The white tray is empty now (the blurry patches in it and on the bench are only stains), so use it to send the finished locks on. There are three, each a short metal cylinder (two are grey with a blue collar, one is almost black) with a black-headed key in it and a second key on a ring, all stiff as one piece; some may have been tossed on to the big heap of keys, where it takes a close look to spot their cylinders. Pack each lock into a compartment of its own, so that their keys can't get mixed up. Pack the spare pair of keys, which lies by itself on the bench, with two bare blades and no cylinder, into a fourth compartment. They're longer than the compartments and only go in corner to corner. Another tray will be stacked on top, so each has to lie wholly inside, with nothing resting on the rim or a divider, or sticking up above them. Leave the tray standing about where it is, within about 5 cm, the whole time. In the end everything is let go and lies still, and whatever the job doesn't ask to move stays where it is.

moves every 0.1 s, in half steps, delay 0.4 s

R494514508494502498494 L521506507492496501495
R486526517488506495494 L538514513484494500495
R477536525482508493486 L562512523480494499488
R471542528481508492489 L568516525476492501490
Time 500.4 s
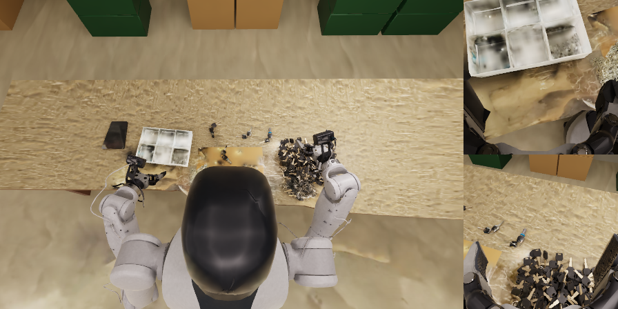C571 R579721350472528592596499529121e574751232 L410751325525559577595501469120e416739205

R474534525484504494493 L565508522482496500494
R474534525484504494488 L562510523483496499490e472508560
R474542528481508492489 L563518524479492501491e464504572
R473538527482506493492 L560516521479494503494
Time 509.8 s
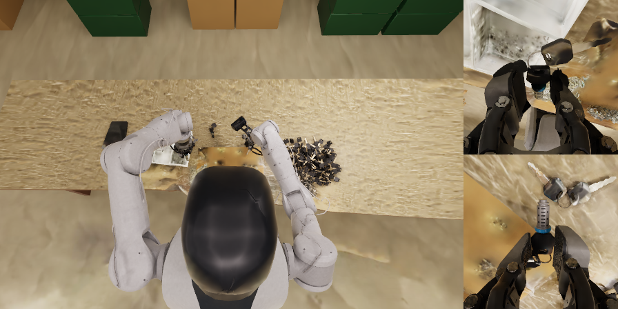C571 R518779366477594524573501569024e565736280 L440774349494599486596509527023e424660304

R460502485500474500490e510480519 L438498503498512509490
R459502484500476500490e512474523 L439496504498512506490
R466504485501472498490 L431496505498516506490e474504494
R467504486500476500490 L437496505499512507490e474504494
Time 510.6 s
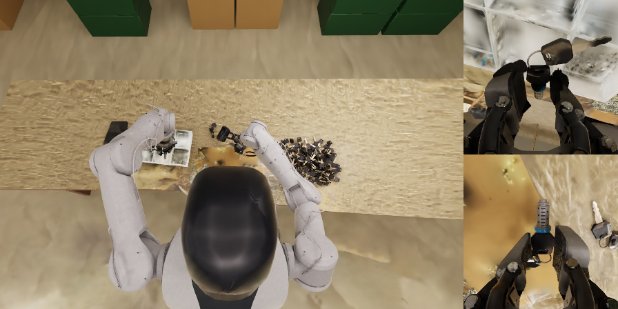C571 R502780359470594514541500591024e568730286 L414773351481597486598520506023e417659303

R467504486501472498490 L435498503498514509490
R460502485500476500490 L438496506499512507490e474508494
R463500488499480502490e489472522 L451498503499510504490e475508492
R469502487499482502490e494468523 L463500501499508502490
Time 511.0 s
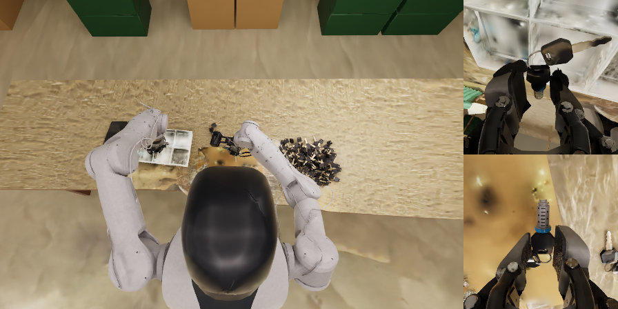C571 R495780356468594508524500597024e566726289 L403773352476596487597524496023e414660302

R482502493501484498490 L466500500499508504490
R484502494501486498490 L470500501499506504490
R481500492500490500490 L477500502
R484500494499492502490e497478513 L480500502499502502490
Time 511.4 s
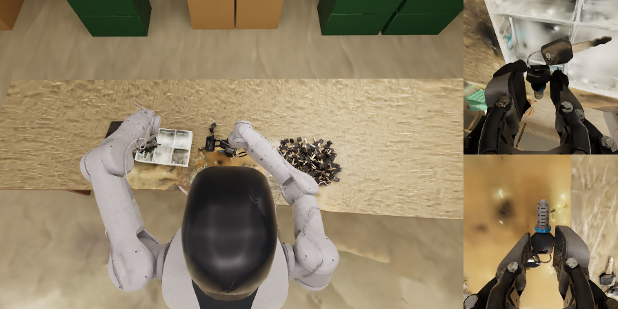C571 R487781352467594502508500600024e563723292 L392772353471595488595528487023e410661301

R487500494499492502490e500474516 L482500500499504502490
R497500500501494498490 L483500499
R496502499500494500490 L484498500500502503490
R491502495 L484498500500504503490
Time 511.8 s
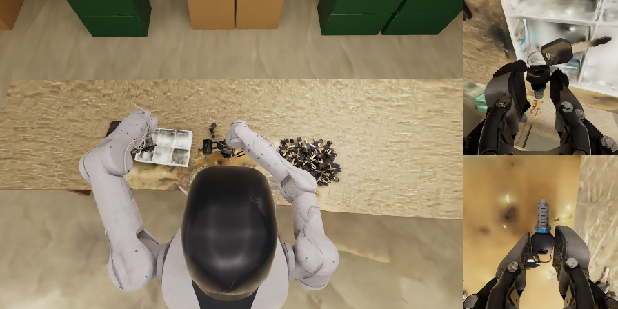C571 R484781351467594500499500600024e562720294 L387772353469594489594530484023e410661301

R488500495500494500490 L486498501
R490500497e497484510 L490500500
R494498498e501484508 L494500501
R502498501
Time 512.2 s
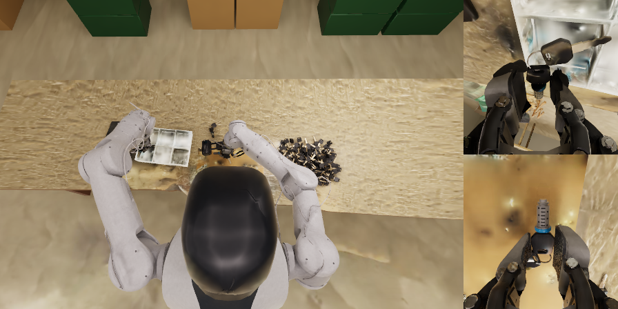C571 R483781350467595499495500600024e562717296 L384772353467594489593530481023e409661301

hold
hold
hold
hold
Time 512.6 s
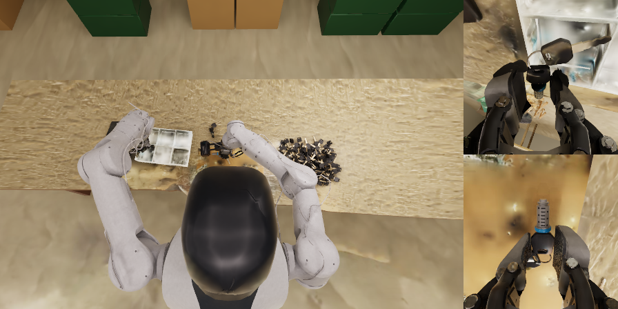C571 R482781350468595498492500600024e561715297 L383772353467594490593531481023e409661301

hold
R499506502 L497500500499506504490
R499514502 L497500500498510509490
R498520499 L501508498499510507490
R497524495498500499490 L503514500499506504490
R497522495 L500522497
R497520495 L501528498
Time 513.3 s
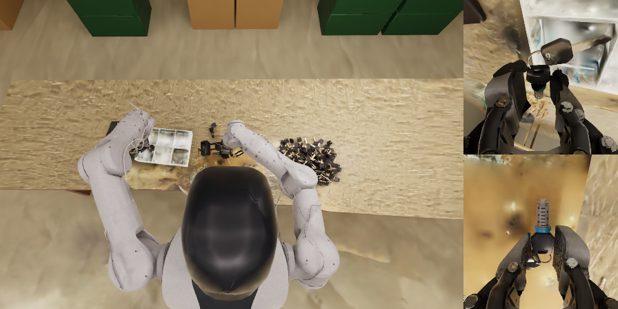C571 R482782350467595498493499600024e561715297 L382772354465593490592533478023e409662301

R497514497e499492504 L501528498
R497510497e501488506 L504524501
R502504501 L504518501
R500504500 L504514501
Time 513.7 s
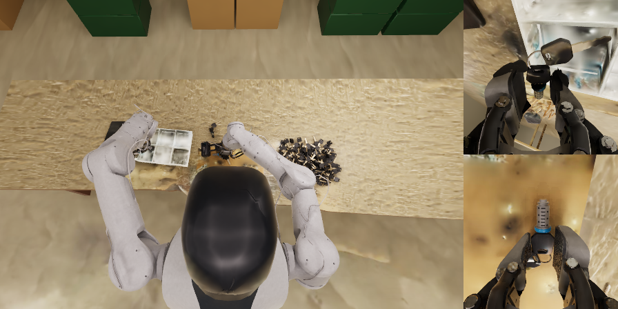C571 R482786350468595498493500600024e560716297 L382775353461592491590535475023e411663302

L504510501
R500504500 L504510501
R500506500 L506514499
R500506500 L506514499
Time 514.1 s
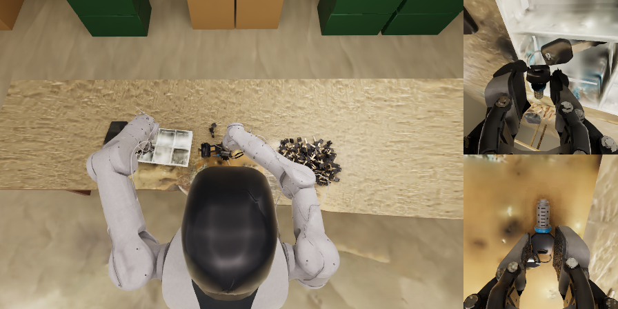C571 R482788350468595498493500600024e560715297 L382779353461592491590535474023e411667303

R498506499e501490506 L506512499
R497504497499500502514e501488506 L504506501501500498514
R500500500500500500512 L506504499501500498507
R502500501500500500510 L504502498500500500505
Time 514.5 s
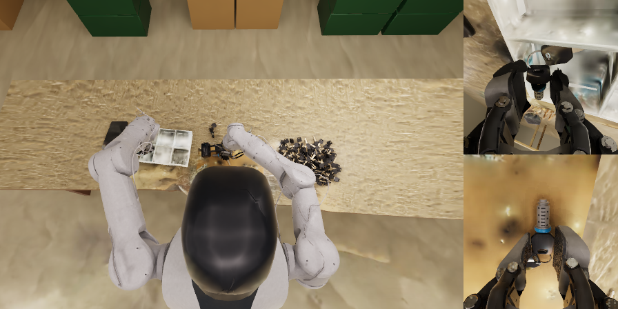C571 R482788350468595498493500600024e560715297 L382781353461592491590536474023e411669303

hold
hold
hold
hold
